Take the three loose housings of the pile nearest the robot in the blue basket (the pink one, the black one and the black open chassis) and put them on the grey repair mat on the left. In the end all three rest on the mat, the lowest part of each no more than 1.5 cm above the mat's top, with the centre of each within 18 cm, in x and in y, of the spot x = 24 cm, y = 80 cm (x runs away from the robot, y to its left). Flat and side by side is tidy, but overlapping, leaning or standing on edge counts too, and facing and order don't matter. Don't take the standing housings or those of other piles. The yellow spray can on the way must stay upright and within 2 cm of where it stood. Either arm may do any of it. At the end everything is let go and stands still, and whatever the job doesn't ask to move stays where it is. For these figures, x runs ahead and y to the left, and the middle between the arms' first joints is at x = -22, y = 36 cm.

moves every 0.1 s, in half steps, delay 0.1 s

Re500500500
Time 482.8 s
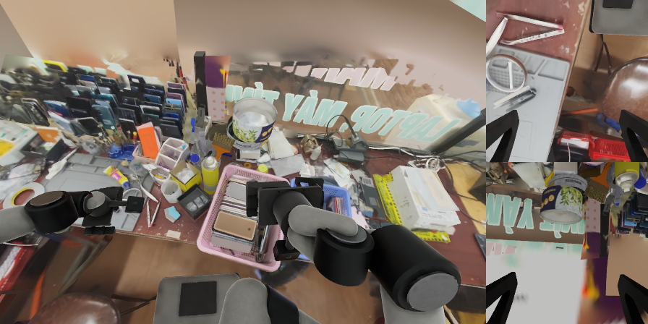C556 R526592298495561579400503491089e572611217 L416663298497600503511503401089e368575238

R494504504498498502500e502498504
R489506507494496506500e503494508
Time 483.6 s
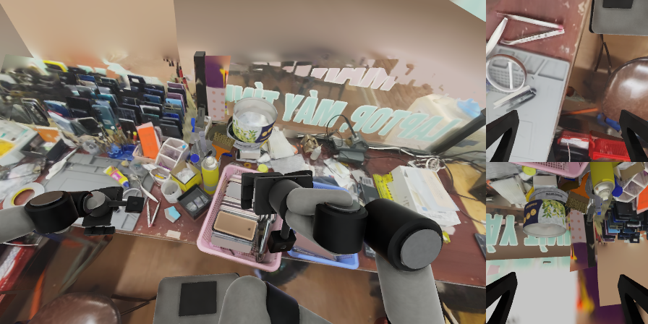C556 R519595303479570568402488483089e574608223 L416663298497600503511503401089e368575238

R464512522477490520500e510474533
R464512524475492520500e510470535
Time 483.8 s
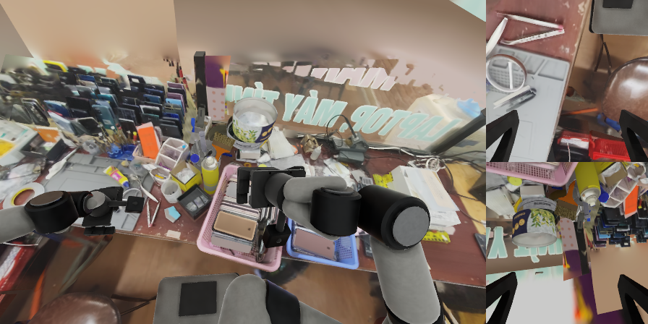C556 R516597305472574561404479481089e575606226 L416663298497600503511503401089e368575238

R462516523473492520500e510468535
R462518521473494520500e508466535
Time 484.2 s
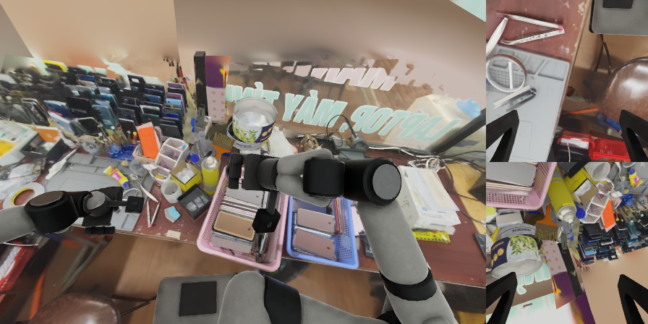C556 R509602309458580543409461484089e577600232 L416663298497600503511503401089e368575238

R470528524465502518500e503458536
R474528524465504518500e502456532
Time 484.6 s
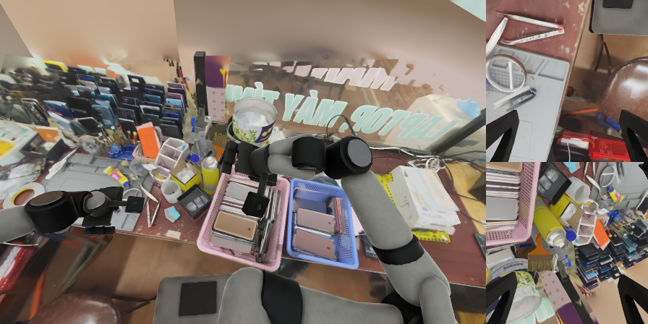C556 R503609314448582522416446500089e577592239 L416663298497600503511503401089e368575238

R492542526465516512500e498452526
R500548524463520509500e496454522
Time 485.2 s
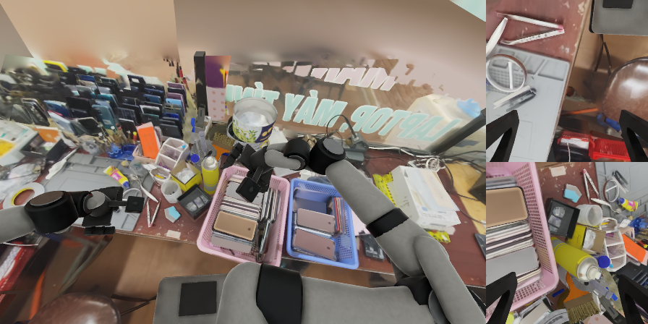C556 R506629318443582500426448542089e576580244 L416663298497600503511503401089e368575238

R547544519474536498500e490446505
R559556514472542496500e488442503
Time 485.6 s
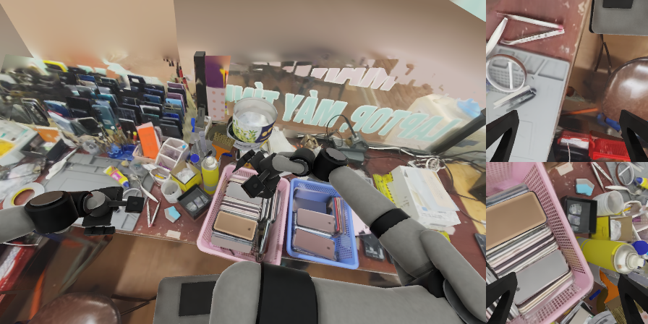C556 R516640319443582497438460568089e574572244 L416663298497600503511503401089e368575238

R597556491477548486500e492436495
R601544489483546485500e496440494
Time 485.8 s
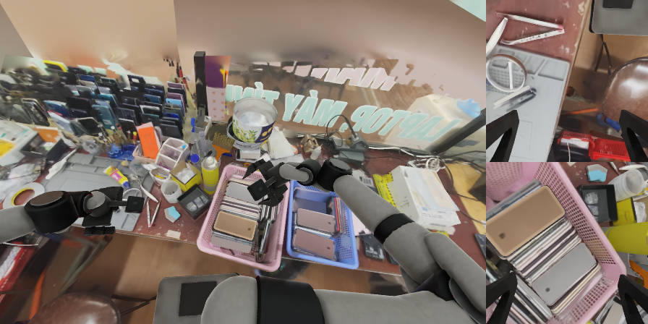C556 R526649315447585497450472582089e572567242 L416663298497600503511503401089e368575238

R593528489489542487500e502444494
R585522484491540487500e504446496
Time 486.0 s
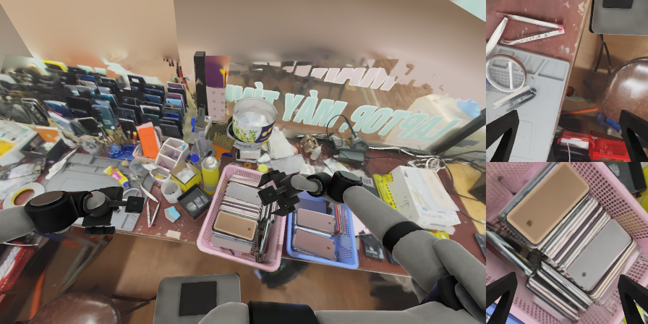C556 R536654312451587499462479590089e569563240 L416663298497600503511503401089e368575238

R590524472489538485500e506448496
R589520466491536485500e510448495
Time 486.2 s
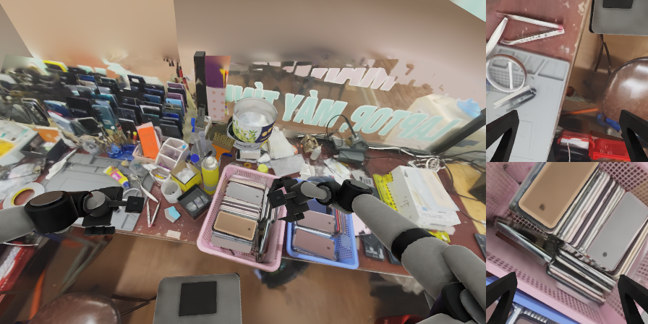C556 R545658307456590500474487596089e568560238 L416663298497600503511503401089e368575238

R583510466493534485500e512448495
R579508461493532485500e512450495
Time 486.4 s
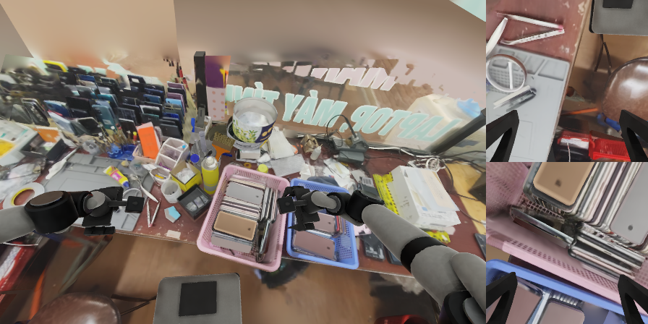C556 R554661301460592501486493599089e566557236 L416663298497600503511503401089e368575238

R573504463495530486500e516452497
R565502462497528488500e518454497
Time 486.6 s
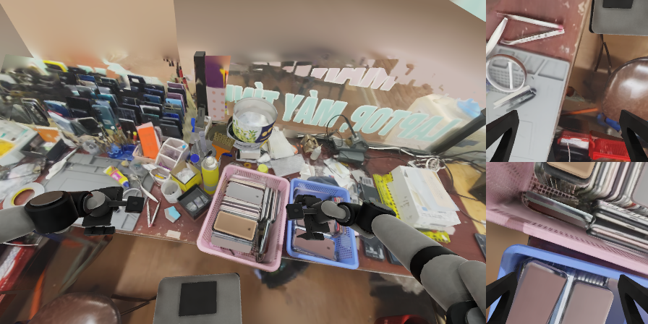C556 R562663296465594502498497600089e564555234 L416663298497600503511503401089e368575238

R557500464497524488500e520456497
R550500467499520490500e522460498
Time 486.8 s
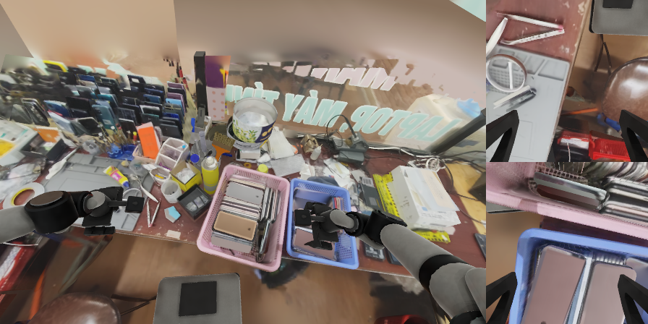C556 R569664290469595502507500600089e563553232 L416663298497600503511503401089e368575238

R540498471499516492500e524462504
R534502466498516494500e519460509
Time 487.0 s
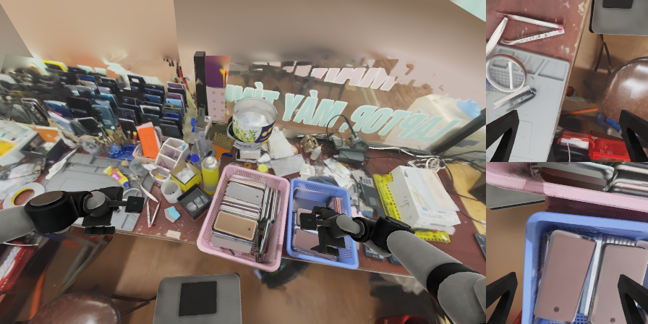C556 R573663288472596504512499599089e563552229 L416663298497600503511503401089e368575238

R526504470498512494500e516458523
R513502481498506498500e513458537
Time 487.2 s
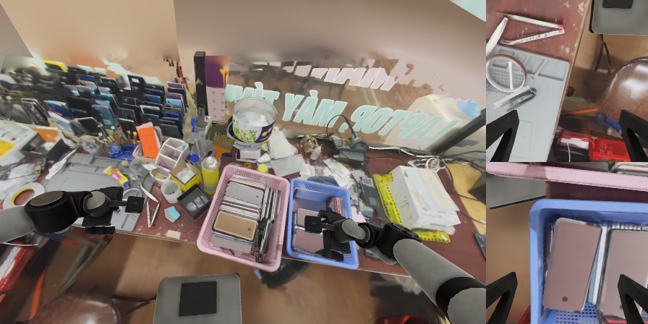C556 R576664285474597505517499599089e564553226 L416663298497600503511503401089e368575238

R505500490e511456549
R502500496e510456555
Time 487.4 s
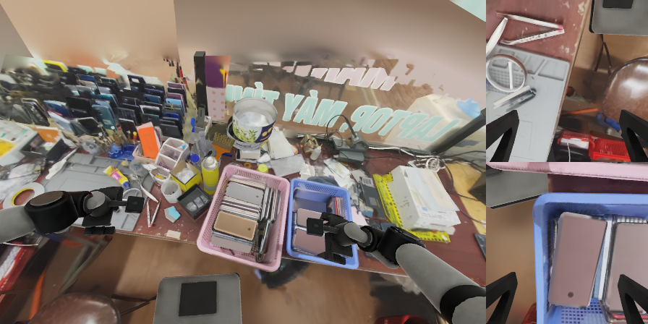C556 R576664285474597505517500599089e564553225 L416663298497600503511503401089e368575238

Re510456555
Re510456555
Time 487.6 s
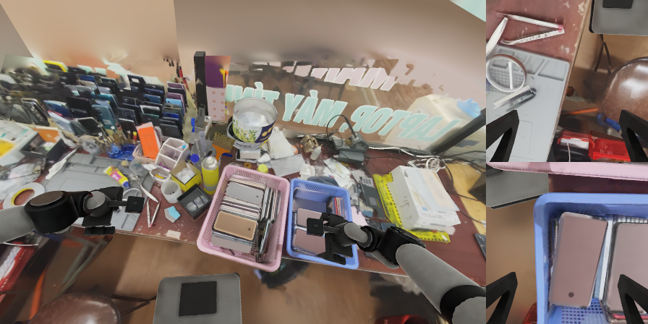C556 R576664284474597505518500598089e564553225 L416663298497600503511503401089e368575238

Re510456555
Re510456555
Re510456555
Re510456555
Re510456557
R504520502498506494500
R510540507497510488500
R511560511495514484491
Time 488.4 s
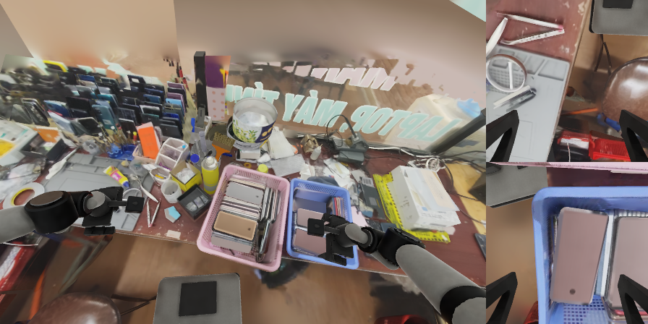C556 R579667284479598505522500598089e564553228 L416663298497600503511503401089e368575238

R505568516493516483491e509526549
R503558514495514486493e512528535
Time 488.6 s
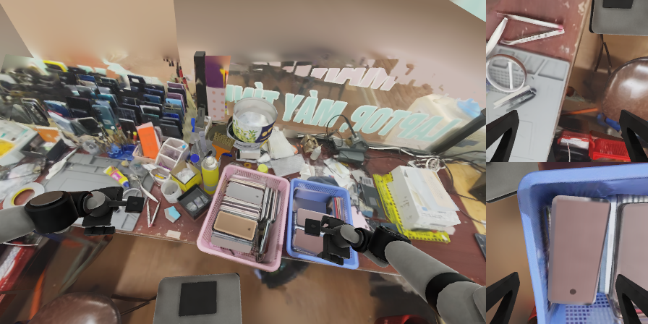C556 R580673287486599504528500596080e565555232 L416663298497600503511503401089e368575238

R502550500495510490500
R513538485495508490500
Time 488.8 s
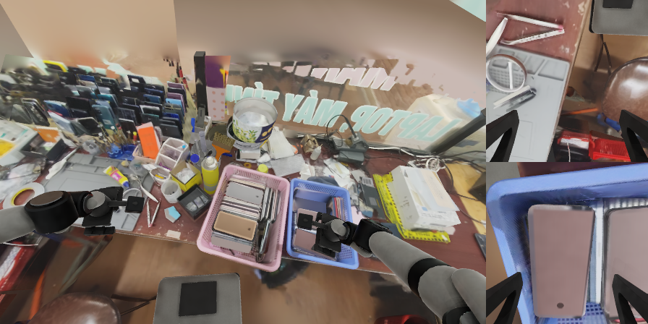C556 R580677287489599503531500595078e565557235 L416663298497600503511503401089e368575238

R504520500498504494500
R495508508e506508498
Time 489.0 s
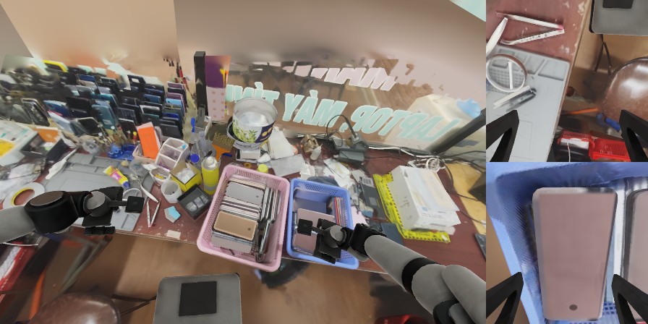C556 R581680286492600502533501594078e566559236 L416663298497600503511503401089e368575238

R495504508e506506494
R498504496
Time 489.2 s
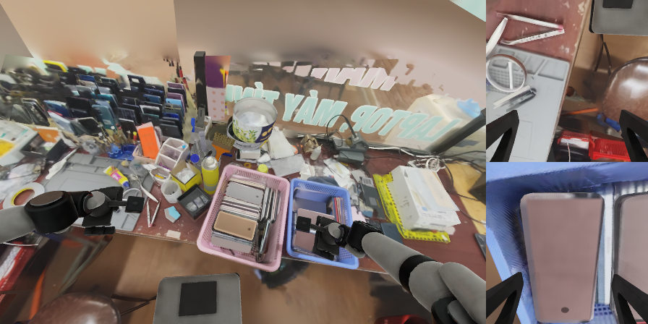C556 R579679290492600505532498595078e566559236 L416663298497600503511503401089e368575238

R505508484
R502502494
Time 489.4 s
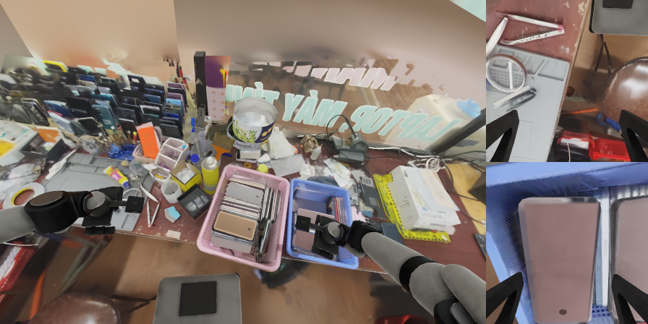C556 R580680288492600504533499594078e566559236 L416663298497600503511503401089e368575238

hold
hold
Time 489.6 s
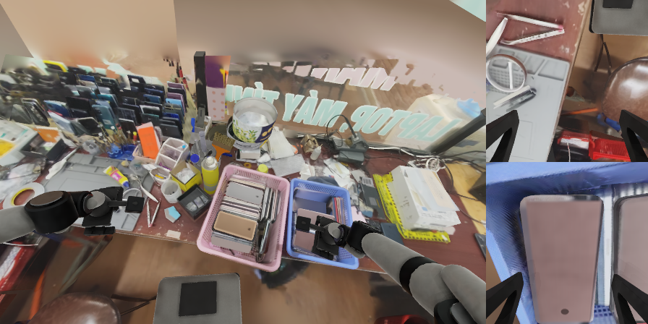C556 R580680288492600504533499594078e566559236 L416663298497600503511503401089e368575238

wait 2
R500506498
R500510494
R500514494
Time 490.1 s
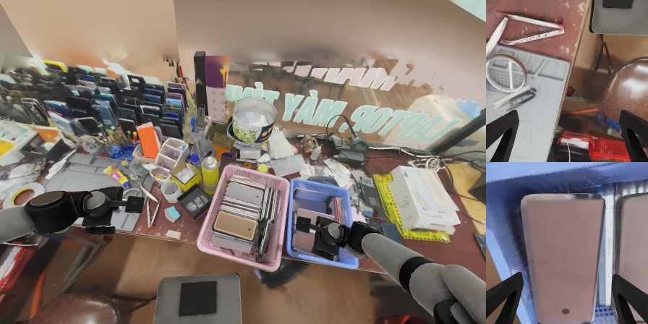C556 R580681287492600503533500594078e566560236 L416663298497600503511503401089e368575238

R500508500
R502510502
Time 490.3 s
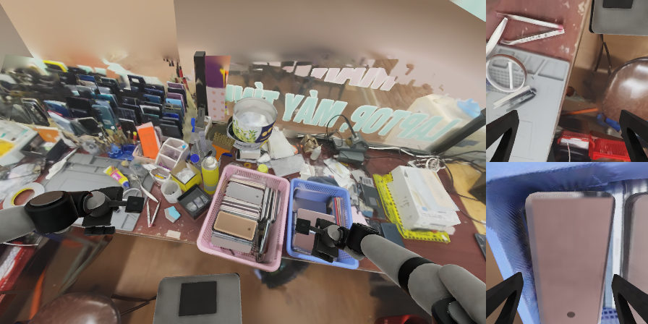C556 R580682286492600502533501594078e566560237 L416663298497600503511503401089e368575238

R502510504e508512499
R498514504e508514501
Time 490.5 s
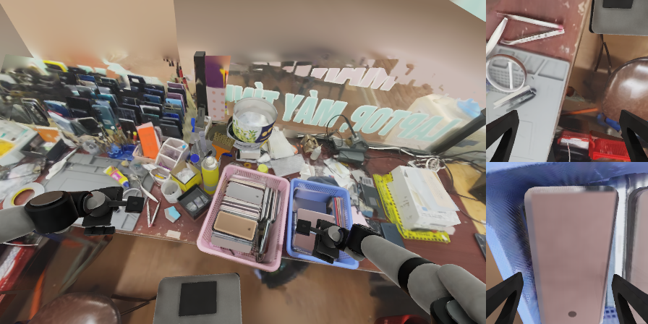C556 R581683287493600503532500595078e567561237 L416663298497600503511503401089e368575238

R498510494
R505512488
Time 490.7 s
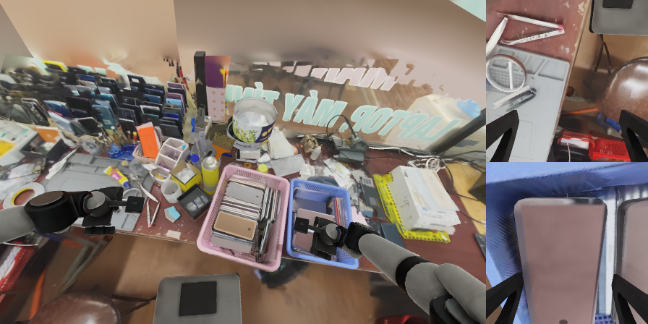C556 R580684287492600503532500595078e567562237 L416663298497600503511503401089e368575238

R504512498
R500514500
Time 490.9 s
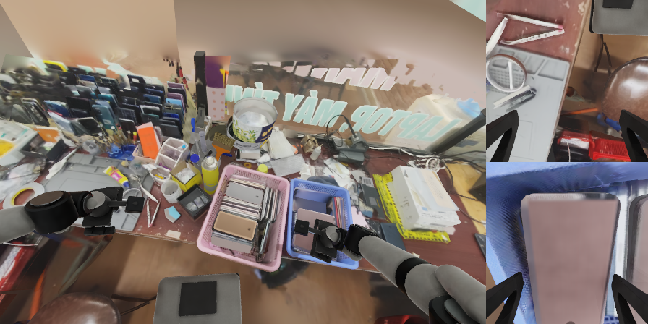C556 R580684287492600503533500594078e567562237 L416663298497600503511503401089e368575238

R500512498
R496514500
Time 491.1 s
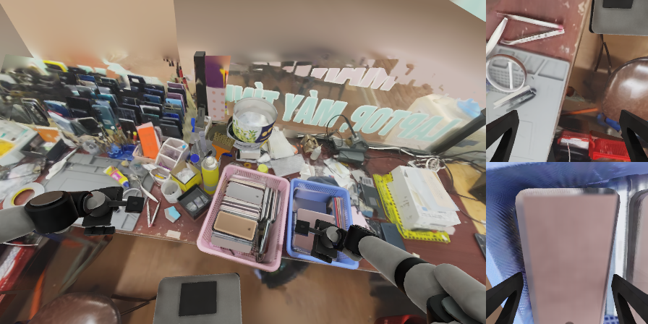C556 R581685287493600503533499594078e568563238 L416663298497600503511503401089e368575238

R500500500
R500500500
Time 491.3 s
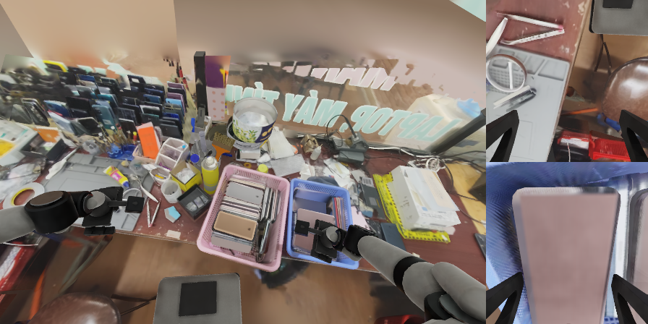C556 R581686287493600503533499594078e568563238 L416663298497600503511503401089e368575238

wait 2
R496500504502500500495
R494500506502500500495
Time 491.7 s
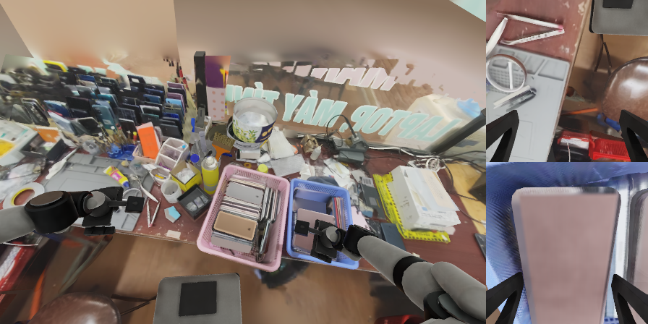C556 R581686287493600503533499594076e568563238 L416663298497600503511503401089e368575238

R494506506
R492510505
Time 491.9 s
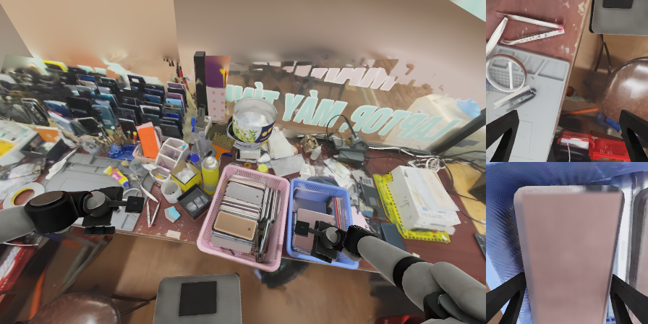C556 R581686286493600503533500594073e568563238 L416663298497600503511503401089e368575238

R493512508
R494512506
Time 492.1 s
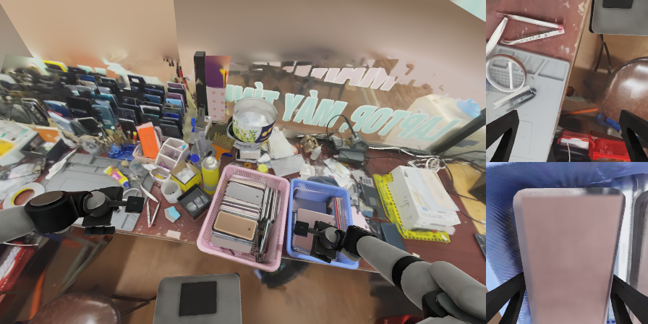C556 R581687286493600503533499594073e568563239 L416663298497600503511503401089e368575238

R496512504
R496508504
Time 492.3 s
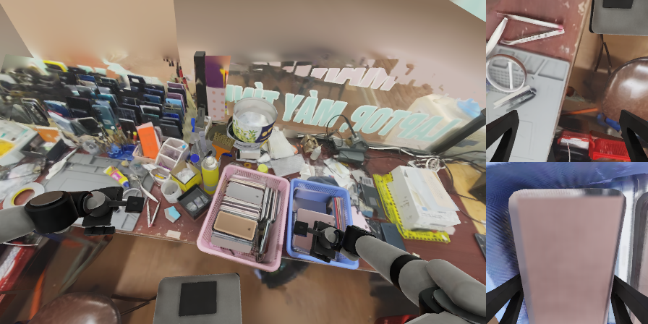C556 R581688287493600503533499594073e568564239 L416663298497600503511503401089e368575238

R496504504
R496502504
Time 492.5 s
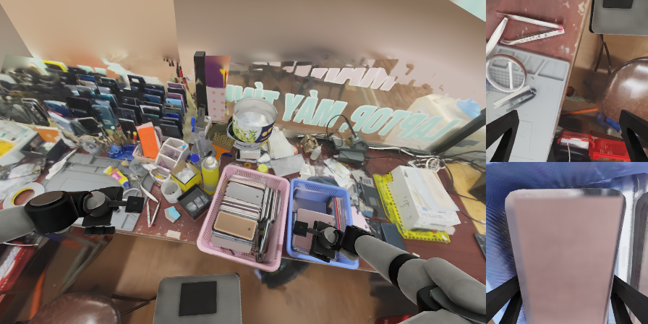C556 R581688287493600503533499594073e568564240 L416663298497600503511503401089e368575238

R496502504
R496502504
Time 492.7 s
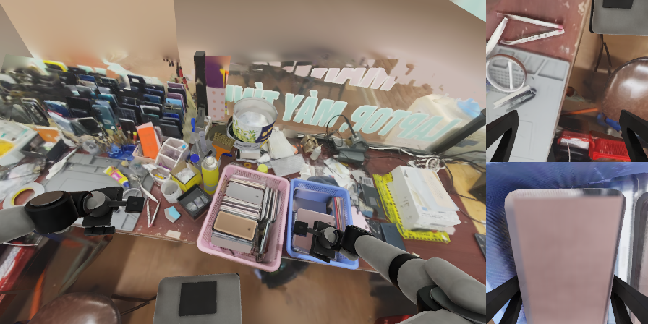C556 R581688287493600503533499594073e568564240 L416663298497600503511503401089e368575238

R496502502
hold
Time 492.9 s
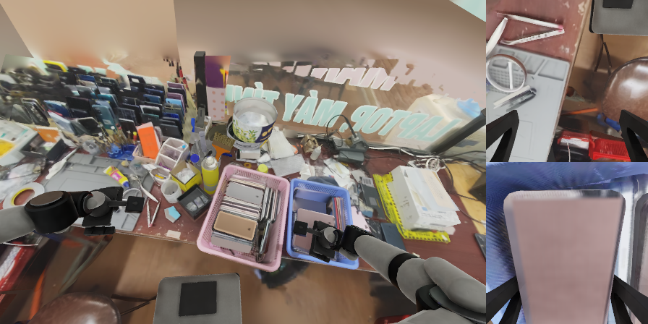C556 R581688287493600503533499594073e568564240 L416663298497600503511503401089e368575238

hold
hold
R498500502500500500480
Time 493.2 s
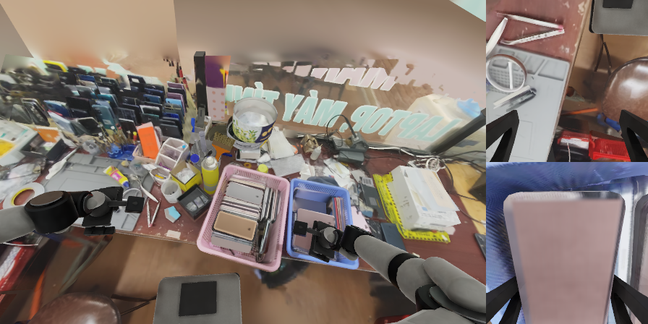C556 R581688287493600503533499594073e568564240 L416663298497600503511503401089e368575238

R498500500500500500480
R500500500500500500486
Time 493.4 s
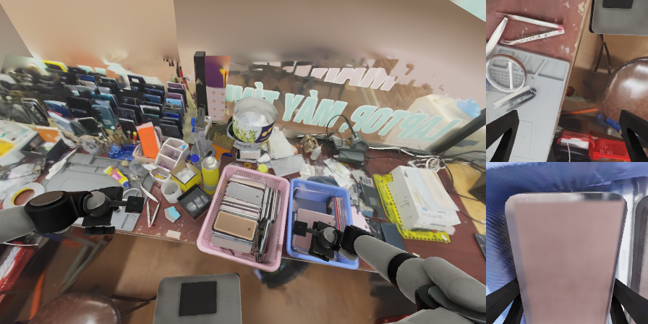C556 R581688287493600503533499594067e568565240 L416663298497600503511503401089e368575238

R502498500500500500486
R500498502500500500486
